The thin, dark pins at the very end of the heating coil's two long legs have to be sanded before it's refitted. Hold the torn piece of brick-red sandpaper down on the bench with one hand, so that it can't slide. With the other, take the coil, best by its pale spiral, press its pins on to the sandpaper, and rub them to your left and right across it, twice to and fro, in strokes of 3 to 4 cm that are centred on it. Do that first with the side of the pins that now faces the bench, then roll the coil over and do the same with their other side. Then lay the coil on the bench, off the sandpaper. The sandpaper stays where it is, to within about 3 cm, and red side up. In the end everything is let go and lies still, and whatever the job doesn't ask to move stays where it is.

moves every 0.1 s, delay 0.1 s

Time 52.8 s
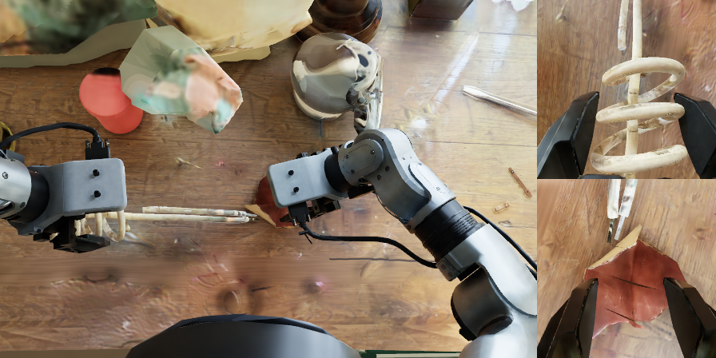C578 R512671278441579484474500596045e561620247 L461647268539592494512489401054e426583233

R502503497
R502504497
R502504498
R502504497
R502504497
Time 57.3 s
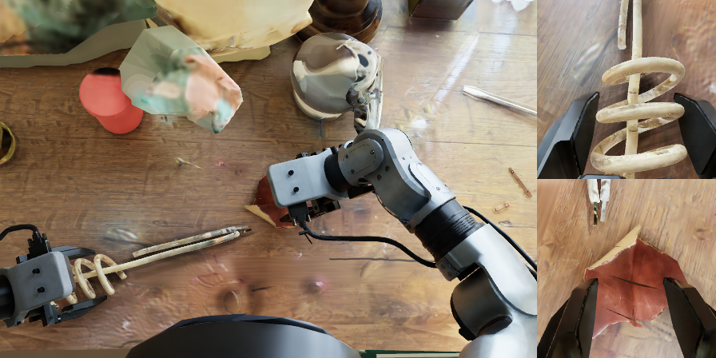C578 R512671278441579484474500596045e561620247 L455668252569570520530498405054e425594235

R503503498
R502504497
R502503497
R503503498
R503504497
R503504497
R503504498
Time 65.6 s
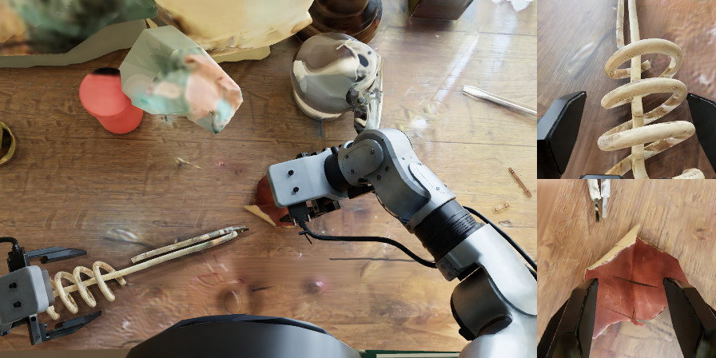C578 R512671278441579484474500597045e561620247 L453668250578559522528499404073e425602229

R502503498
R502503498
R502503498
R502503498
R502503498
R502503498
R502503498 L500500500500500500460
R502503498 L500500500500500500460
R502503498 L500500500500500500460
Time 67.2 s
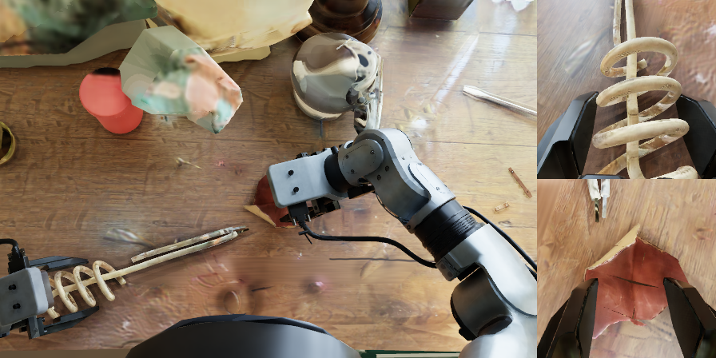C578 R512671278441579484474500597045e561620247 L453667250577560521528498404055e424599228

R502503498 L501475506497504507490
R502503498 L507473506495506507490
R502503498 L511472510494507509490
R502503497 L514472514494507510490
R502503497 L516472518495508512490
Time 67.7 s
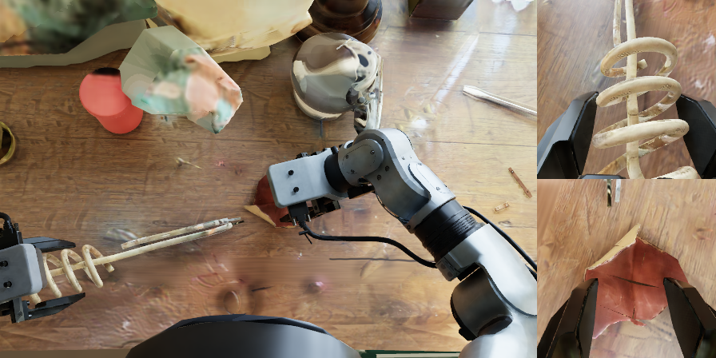C578 R512671278441579484474500596045e561620247 L452655255568572514523498403055e422587223

R502503498 L518472522495509513490
R502503498 L519473524496509514490
R502503498 L519475526497508514490
R502503498 L516483520499506510490
R502503497 L512489514500504506490
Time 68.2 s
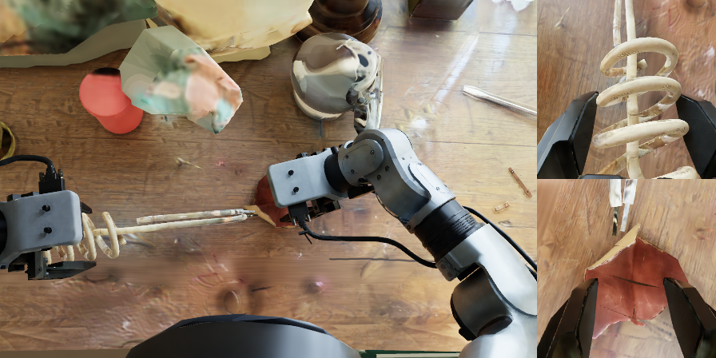C578 R512671278441579484474500597045e561620247 L459646264554584502512495401055e422585222

R502503498 L508493510501503504490
R502503498 L509493511501504503490
R502503498 L509494511502504503490
R502503498 L507494510502502502490
R502503498 L505494508503501501490
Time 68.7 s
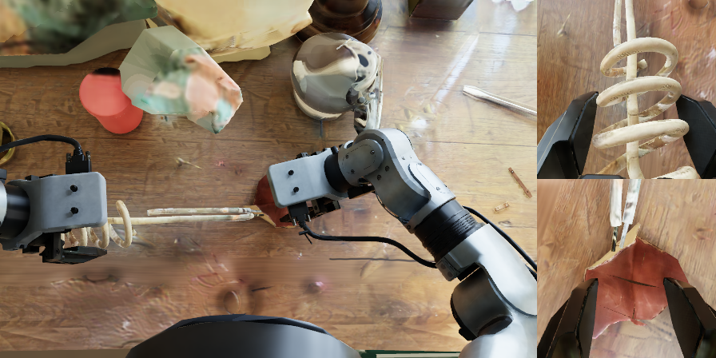C578 R512671278441579484474500596045e561620247 L461645266550587498510493401055e423586226

R502503498 L504495506503501500490
R502503498 L504495506503501500490
R502503498 L503496507503501500490
R502503498 L503496507503501500490
R502503498 L504496505503501499490
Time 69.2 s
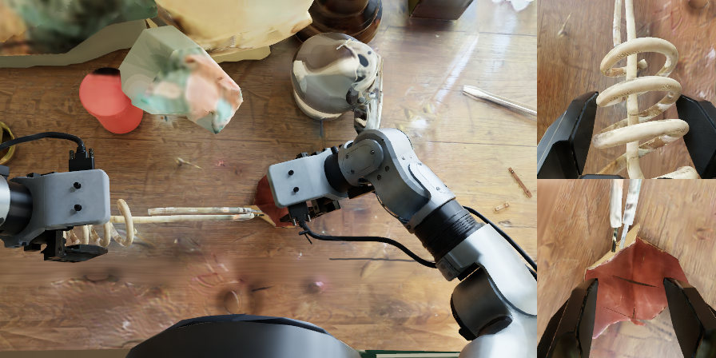C578 R512671278441579484474500597045e561620247 L461645266549587498509493401055e423586227

R502503497 L503497505
R502503498 L503497504
R502503498 L502498504
R502503498 L501499502
R502503498 L500500496
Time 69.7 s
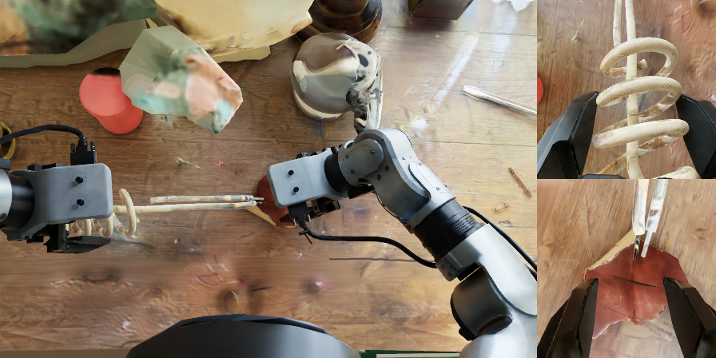C578 R512671278441579484474500597045e561620247 L462644268549587502509497400055e423586227

R502503498 L500501496
R502503498 L499501497
R502503498 L499501498
R502503497
R502503498
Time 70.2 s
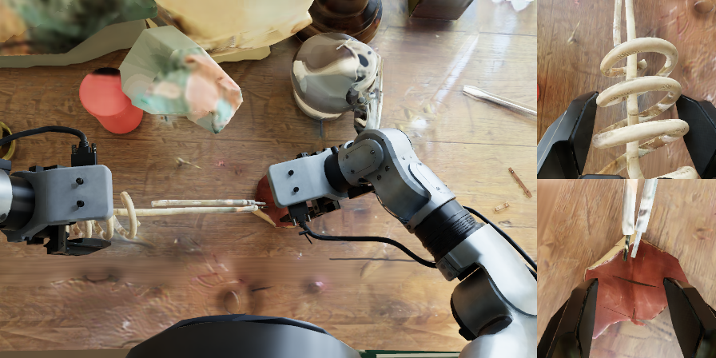C578 R512671278441579484474500596045e561620247 L462644268549587501508496400055e423586227

R502503498
R502503497
R502503497 L499502500500500501507
R502503498 L498504500500500502500
R502503498 L498505501500500503500
R502503498 L497506501500500504500
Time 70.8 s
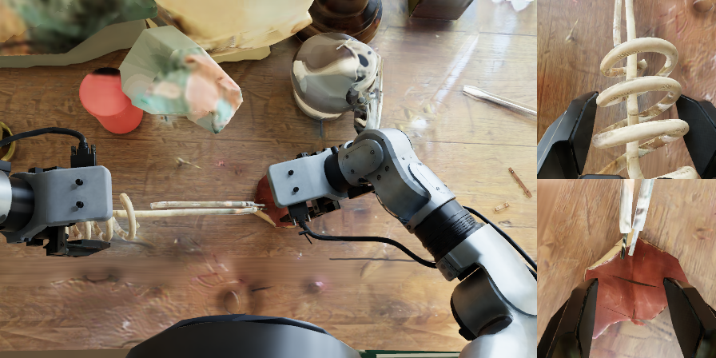C578 R512671278441579484474500597045e561620247 L462645267549587500509495401055e423586228

R502503498 L503505500500500504500
R502503498 L507504499500500505500
R502503498 L511502500500500504500
R502503498 L513501500
R502503498 L512500500
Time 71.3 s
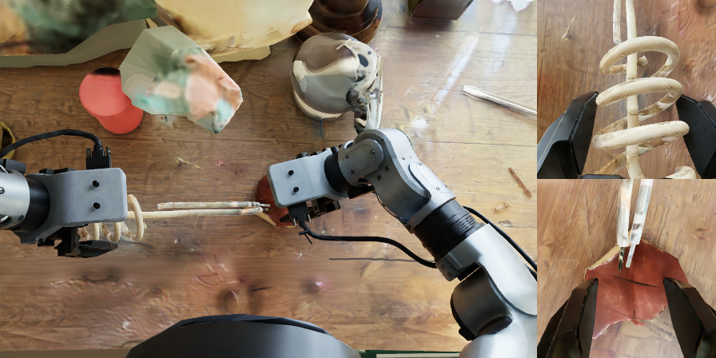C578 R512671278441579484474500597045e561620247 L465646267545590500509495401055e424587230

R502503497 L511499500500500501500
R502503498 L508499501
R502503498 L508499501
R502503498 L508499501501501501500
R502503498 L510499501
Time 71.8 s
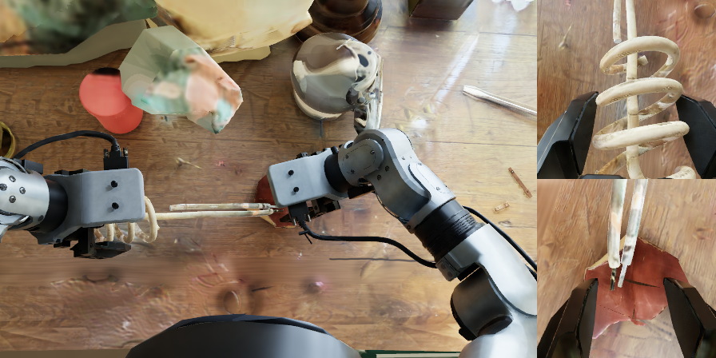C578 R512671278441579484474500597045e561620247 L468646267544590499510494401055e425587232

R502503498 L507499501
R502503498 L504499501
R502503498 L502499501
R502503498 L501499501
R502503498 L501499502
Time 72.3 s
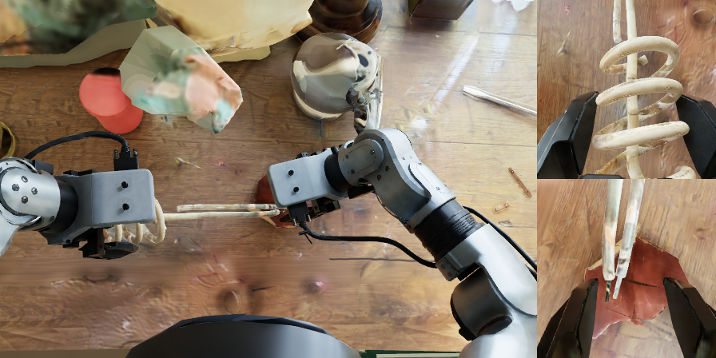C578 R512671278441579484474500596045e561620247 L469646267543590499509494401055e425587233

R502503498
R502503498
R502503498
R502503498
R502503498
R502503498
R502503498
R502503498
R502503498
R502503498
R502503498
R502503498
R502503498
R502503498 L499500500500500503500
R502503497 L498500500500500505500
R502503498 L498501500500500504500
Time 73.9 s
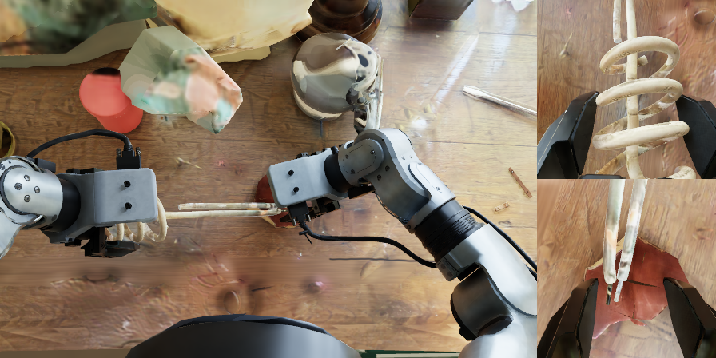C578 R512671278441579484474500596045e561620247 L470646267542591499509495400055e425587233

R502503498 L497502499
R502503498 L497502499
R502503498 L497502499
R502503498 L497502499
R502503498 L498502499
R502503498 L498502499
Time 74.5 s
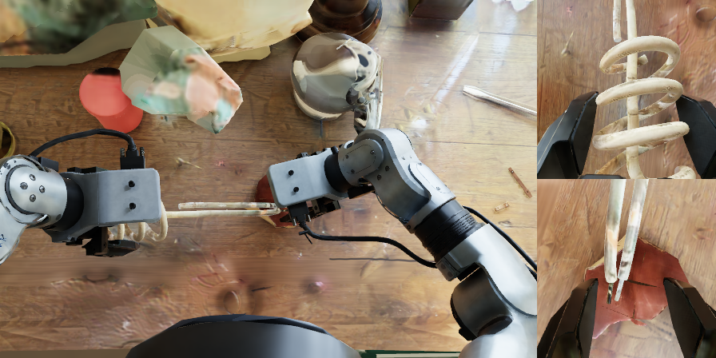C578 R512671278441579484474500597045e561620247 L470646267540591500508496400055e426587234

R502503498 L498501499
R502503498
R502503498
R502503498
R502503498
R502503498
R502503498
R502503498
R502503498
R502503498
R502503498
R502503498
R502503498
R502503498
R502503498 L496500500
R502503498 L492501500500499501500
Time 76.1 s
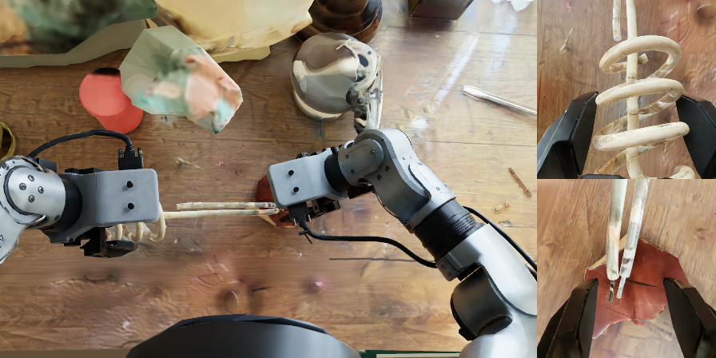C578 R512671278441579484474500596045e561620247 L469646267540592500509496401055e425587233

R502503498 L488501500
R502503498 L488501501
R502503498 L488500501
R502503498 L490500501
R502503497 L493500501
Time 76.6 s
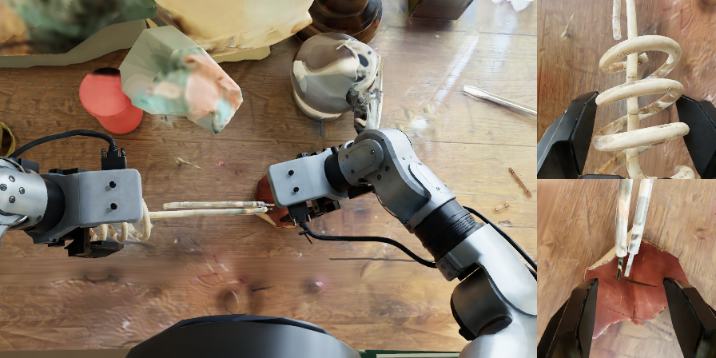C578 R512671278441579484474500596045e561620247 L464646267539592500510496401055e424587231

R502503498 L494500501
R502503498 L493500501
R502503498 L491501500
R502503498 L494501500
R502503498 L496501500
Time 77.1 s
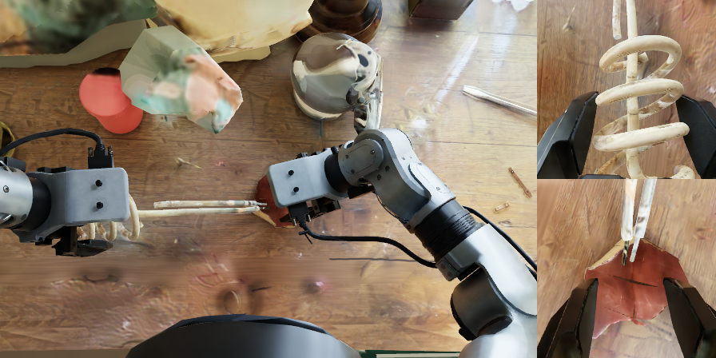C578 R512671278441579484474500596045e561620247 L462646267539592500509496401055e424586230

R502503498
R502503498
R502503498
R502503498
R502503498
R502503498
R502503498
R502503498
R502503498
R502503497
R502503498
R502503498
R502503497
R502503498
R502503498
R502503498
R502503498
R502503498 L505499500500501502500
R502503498 L510498499499501503500
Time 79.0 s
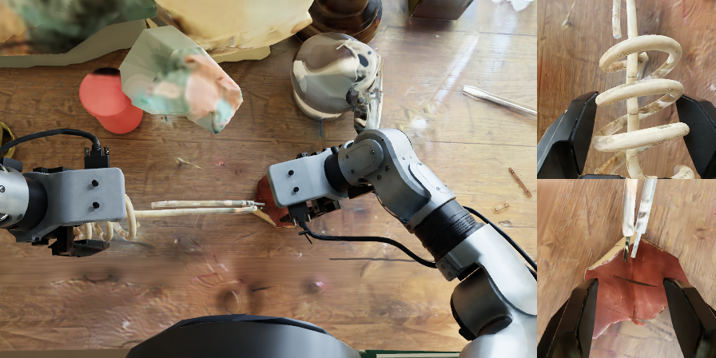C578 R512671278441579484474500597045e561620247 L461646267539592500510495401055e424587230

R502503497 L519498499500501503500
R502503498 L525497499
R502503498 L525498498500500501500
R502503498 L521497499
R502503498 L514498499
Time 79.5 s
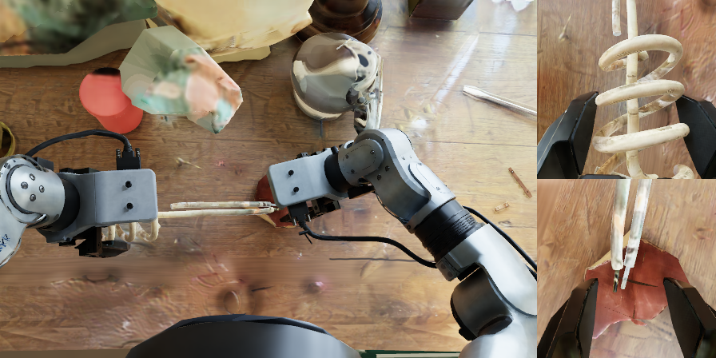C578 R512671278441579484474500597045e561620247 L469646267534594499510495401055e426587234

R502503498 L507498500
R502503498 L499498501
R502503498 L492498502
R502503497 L484498502501502500500
R502503498 L478499502
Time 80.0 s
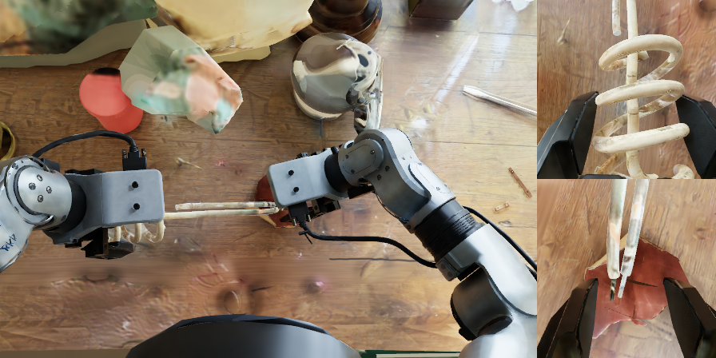C578 R512671278441579484474500597045e561620247 L467646267534594499511495401055e426587234

R502503498 L480499502
R502503498 L484499501
R502503498 L492500501
R502503498 L497500500
R502503498 L506500500500501501500
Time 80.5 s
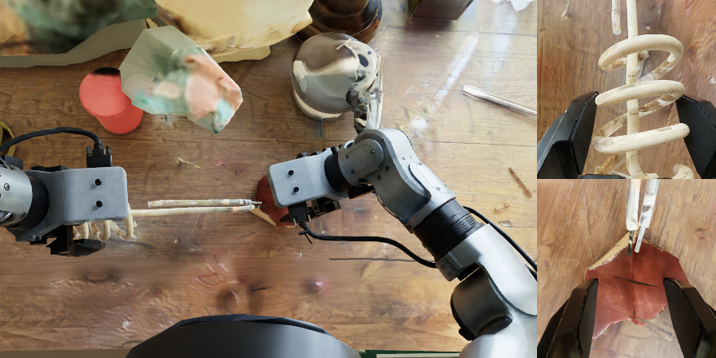C578 R512671278441579484474500597045e561620247 L460646267534594499510496401055e424586231

R502503498 L512500499
R502503498 L520500499499501502500
R502503498 L527498499
R502503498 L526498499500501501500
R502503498 L522498498
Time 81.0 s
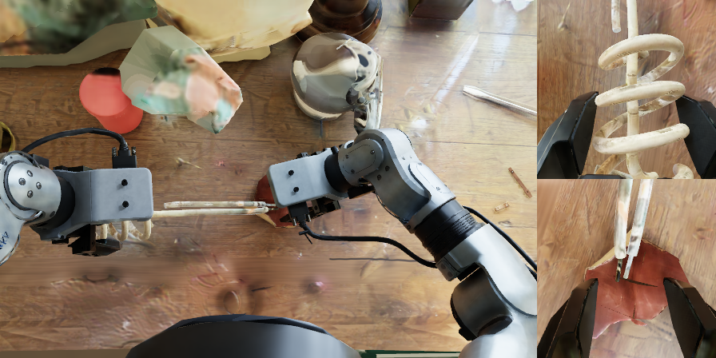C578 R512671278441579484474500596045e561620247 L467646267531595498510495401055e426587235

R502503497 L514498499
R502503498 L508497500
R502503498 L498497501
R502503498 L493497502501501500500
R502503498 L489498501
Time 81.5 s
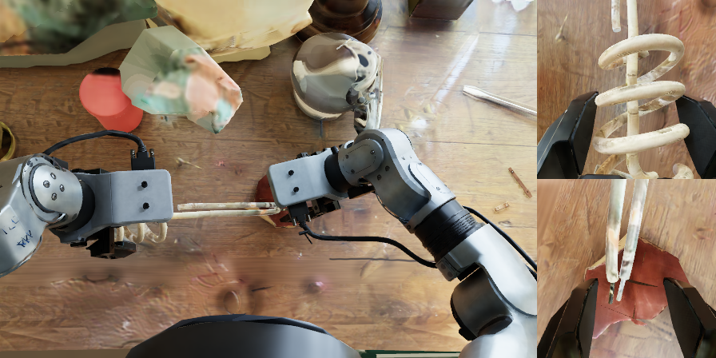C578 R512671278441579484474500597045e561620247 L468646267530595498511495401055e427587237

R502503498 L488499502
R502503498 L489499502
R502503498 L492499501
R502503498 L495499501
R502503498 L496500501
